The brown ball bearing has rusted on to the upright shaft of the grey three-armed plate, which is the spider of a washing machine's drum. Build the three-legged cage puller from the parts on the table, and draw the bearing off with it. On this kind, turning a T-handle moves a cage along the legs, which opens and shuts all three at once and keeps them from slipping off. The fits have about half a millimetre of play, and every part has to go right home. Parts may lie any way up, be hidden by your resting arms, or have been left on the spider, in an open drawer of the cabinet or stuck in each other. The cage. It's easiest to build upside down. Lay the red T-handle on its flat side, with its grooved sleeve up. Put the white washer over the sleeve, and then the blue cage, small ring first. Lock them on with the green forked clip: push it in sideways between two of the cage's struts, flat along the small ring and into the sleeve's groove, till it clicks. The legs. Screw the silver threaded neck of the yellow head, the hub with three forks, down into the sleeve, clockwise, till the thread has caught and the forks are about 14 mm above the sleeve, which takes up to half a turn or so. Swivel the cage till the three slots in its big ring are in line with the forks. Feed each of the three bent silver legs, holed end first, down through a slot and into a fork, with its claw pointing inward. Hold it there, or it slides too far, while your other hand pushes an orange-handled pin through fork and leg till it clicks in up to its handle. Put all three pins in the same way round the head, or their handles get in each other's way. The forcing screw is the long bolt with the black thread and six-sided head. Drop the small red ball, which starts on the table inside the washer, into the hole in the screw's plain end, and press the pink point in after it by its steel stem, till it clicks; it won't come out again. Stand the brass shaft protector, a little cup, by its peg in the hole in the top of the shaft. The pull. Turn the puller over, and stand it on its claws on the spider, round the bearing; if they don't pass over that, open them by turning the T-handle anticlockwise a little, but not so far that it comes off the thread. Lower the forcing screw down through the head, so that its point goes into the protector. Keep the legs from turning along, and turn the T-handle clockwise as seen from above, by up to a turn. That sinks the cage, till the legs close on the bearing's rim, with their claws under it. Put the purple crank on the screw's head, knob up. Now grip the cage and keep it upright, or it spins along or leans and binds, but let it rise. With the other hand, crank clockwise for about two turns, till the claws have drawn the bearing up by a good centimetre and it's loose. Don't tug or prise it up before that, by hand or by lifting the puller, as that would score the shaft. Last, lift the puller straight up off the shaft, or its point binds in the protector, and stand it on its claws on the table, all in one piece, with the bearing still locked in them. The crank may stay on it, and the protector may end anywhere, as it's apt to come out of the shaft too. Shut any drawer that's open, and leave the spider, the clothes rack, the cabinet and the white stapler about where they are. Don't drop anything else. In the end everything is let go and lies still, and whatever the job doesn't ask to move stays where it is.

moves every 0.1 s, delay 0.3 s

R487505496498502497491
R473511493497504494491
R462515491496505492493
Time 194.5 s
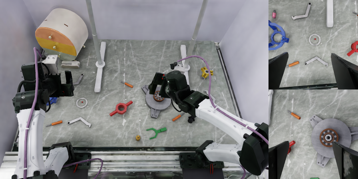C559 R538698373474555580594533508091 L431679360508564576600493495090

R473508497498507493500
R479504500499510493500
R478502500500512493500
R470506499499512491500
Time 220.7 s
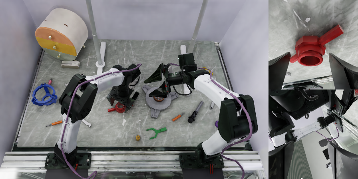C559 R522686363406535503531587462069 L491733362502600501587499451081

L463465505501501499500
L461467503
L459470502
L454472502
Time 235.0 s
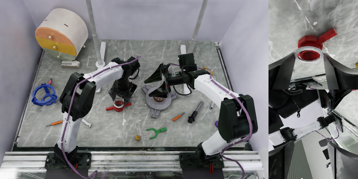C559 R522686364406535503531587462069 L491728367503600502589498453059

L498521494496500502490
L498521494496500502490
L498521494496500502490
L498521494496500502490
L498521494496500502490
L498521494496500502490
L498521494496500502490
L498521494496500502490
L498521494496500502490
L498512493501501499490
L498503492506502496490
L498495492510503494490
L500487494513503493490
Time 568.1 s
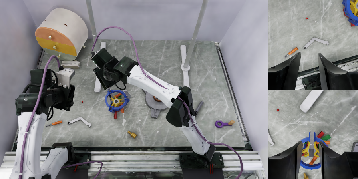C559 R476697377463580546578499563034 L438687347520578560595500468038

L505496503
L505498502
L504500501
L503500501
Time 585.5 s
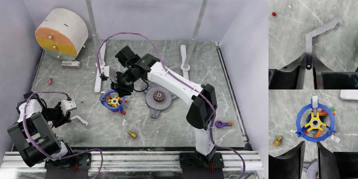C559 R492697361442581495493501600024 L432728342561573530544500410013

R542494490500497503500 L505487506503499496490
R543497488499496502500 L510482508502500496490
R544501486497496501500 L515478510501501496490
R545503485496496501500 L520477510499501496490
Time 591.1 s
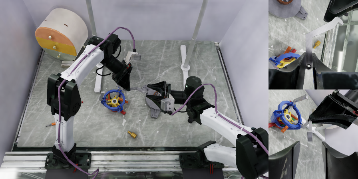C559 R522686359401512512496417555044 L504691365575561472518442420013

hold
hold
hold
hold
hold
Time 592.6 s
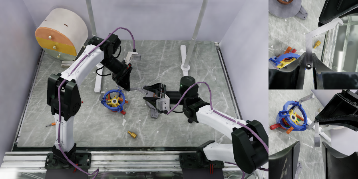C559 R518691359402516509492420560044 L504691365575561472518442421013

R489489506503501503500
R489489506503501503500
R492488506503502503500
R495486507504502503500
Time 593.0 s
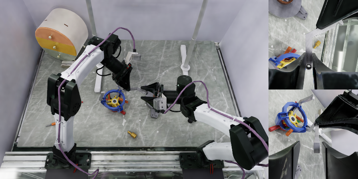C559 R516692359402517508492420560044 L504691365575561472518442421013

R497485506504502503500
R498486506503501503500
R498486505503501503476
R498486505503500503476
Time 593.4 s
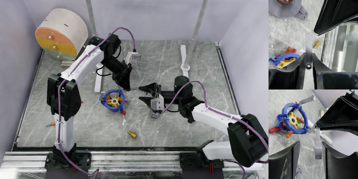C559 R514693360402517509492420560044 L504691365575561472518442421013

R498488504503500503482
R499494501
R500498500
hold
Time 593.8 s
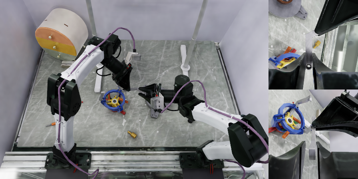C559 R513690361402515510493419558021 L504691365575561472518442421013

hold
R500501499500500500479
R500501499499500500479
R500502499499500500488
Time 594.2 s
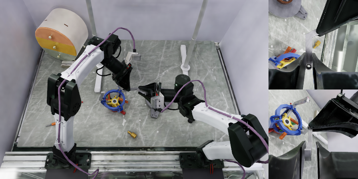C559 R513689361401514510495418557021 L504691365575561472518442421013

R501500500500500500492
R501500500500500500492
R500500500500500500492
hold
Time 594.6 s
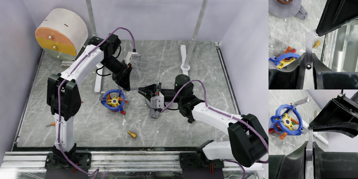C559 R513689361401514510494419558009 L504691365575561472518442421013

hold
hold
hold
L500500500500500500514
L500500500500500500514
L500500500500500500513
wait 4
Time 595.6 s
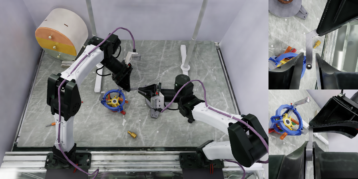C559 R513689361401514510494419558009 L504691365574561472518442421025

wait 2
L495495502
L490491504
L479481508
L470474513
L475482511
L484497504496502500500
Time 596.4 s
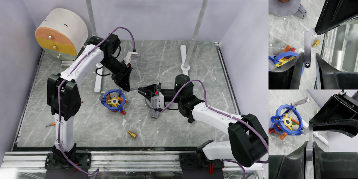C559 R513689361401514510494419558009 L503689365574561472518442421025

L495509496494503501500
L501511496494503501500
L503509499496502500500
L503508500497502500500
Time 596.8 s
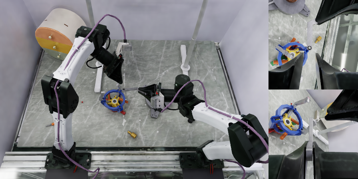C559 R513689361401514510494419558009 L495681369575561476519445419025

L503507501
L503504501
L503499501
L503497500
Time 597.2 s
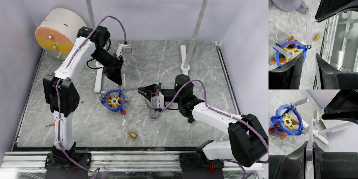C559 R513689361401514510494419558009 L495684368574561473519442421025

L502497500
L501498499
hold
hold
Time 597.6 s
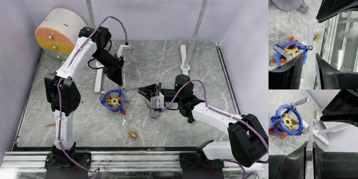C559 R513689361401514510494419558009 L495684369574561472518442420025

R499500497494505498491 L493501498496494504512
R497501495488510495491 L486504495492489510512
R497500493483515493491 L479506493489484514508
R497499494479518492491 L473506492489481518500
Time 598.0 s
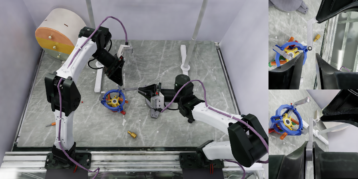C559 R513689361401514510494419558009 L496684368574561472518442421027

R500500498477521491491 L470503493491479520500
R501504500475523490491 L467501495493477521500
R503508498474523489491 L467503496493476521500
R504508497474523489491 L467505497492475521500
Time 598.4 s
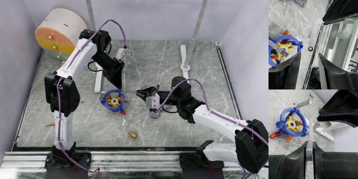C559 R510688357403520516496426567009 L493687365571564470531434432037

R505506497474524490491 L467507497492475521500
R505505496475524490491 L467508498492475522500
R505505496475524490491 L466508497493475522500
R505507495475524490491 L467508497494474521500
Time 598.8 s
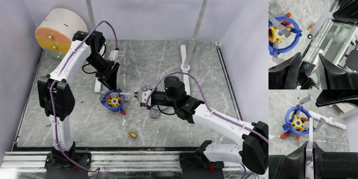C559 R508688356409533526502442581009 L486687362565572476554434447037

R506510495475524489491 L466508496494474521500
R506510494475523489491 L466508496495473521500
R506508493475523489491 L466508497495473521500
R506507492476523489491 L466510496495473521500
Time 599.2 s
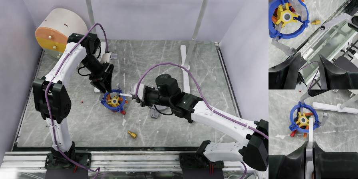C559 R507687353418546534514459590009 L479690360556580480573440467037

R506506491476523489491 L466510497496473521500
R506507489476523489491 L466510497496472521500
R507506489476523489491 L466510497497472521500
R507506488476523489491 L465510497497472521500
